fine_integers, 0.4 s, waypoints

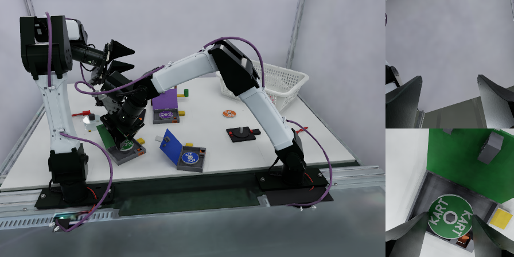R 192 195 50, 34 48 -81, 82 -57 0, 55. L 373 161 255, 16 -89 -43, 93 0 36, 72. Camera -575 52 607, 82 -9 -56, -11 -99 0
19222,19540,4983,-24333,-12679,-7887,5486,37348,16079,25498,16164,12898,-6201,7224

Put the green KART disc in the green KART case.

19342,19836,4025,-24390,-12285,-8062,1442,37366,16080,25516,16156,12883,-6199,7288
